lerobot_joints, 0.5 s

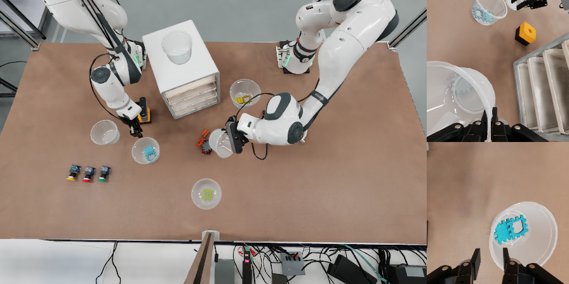R joints 1 3 18 -146 -7 166 -80, 499 -350 133, 26 7 -96, 93 26 27, 34. L joints 7 37 -45 -97 -20 125 45, 517 68 220, -32 -60 -74, -80 -26 55, 7. Camera 844 38 1050, -31 -2 -95, -1 100 -2
{"right_j1.pos": 0.6, "right_j2.pos": 3.3, "right_j3.pos": 18.1, "right_j4.pos": -145.6, "right_j5.pos": -7.2, "right_j6.pos": 165.5, "right_j7.pos": -79.8, "right_grip.pos": 38, "left_j1.pos": 7.3, "left_j2.pos": 36.8, "left_j3.pos": -45.3, "left_j4.pos": -97.0, "left_j5.pos": -20.0, "left_j6.pos": 125.1, "left_j7.pos": 44.9, "left_grip.pos": 8}

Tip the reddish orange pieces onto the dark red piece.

{"right_j1.pos": 0.6, "right_j2.pos": 3.3, "right_j3.pos": 18.1, "right_j4.pos": -145.6, "right_j5.pos": -7.2, "right_j6.pos": 165.5, "right_j7.pos": -79.8, "right_grip.pos": 39, "left_j1.pos": 0.2, "left_j2.pos": 24.7, "left_j3.pos": -34.7, "left_j4.pos": -109.3, "left_j5.pos": 0.7, "left_j6.pos": 136.7, "left_j7.pos": 37.8, "left_grip.pos": 8}
